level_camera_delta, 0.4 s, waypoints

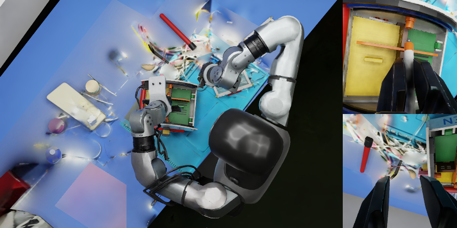R 93 1045 317, -26 91 34, -39 22 -89, 31. L -13 1094 243, 21 87 44, 97 -24 2, 10. Camera 1206, 0 98 18, 100 0 0

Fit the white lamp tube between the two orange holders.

R500500500500500500501 L505510505498501500490
